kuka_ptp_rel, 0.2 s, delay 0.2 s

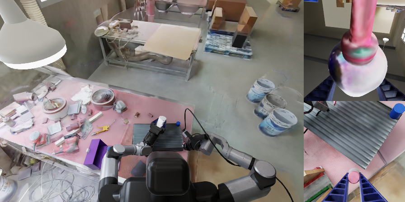R joints -58 -96 56 -127 -83 47 -74, 385 -236 216, 42 32 -85, 60 -80 0, 20. L joints -73 25 -98 -66 -60 53 119, 590 -76 237, 84 -54 7, 54 84 -6, 64. Camera -73 43 1234, 66 -3 -75, -2 -100 2

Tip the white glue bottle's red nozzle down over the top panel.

R: GRIP(5.5)
L: PTP_REL {A1 0.53, A2 1.58, A3 3.33, A4 -4.79, A5 3.96, A6 1.48, A7 -1.09}
L: GRIP(45.5)
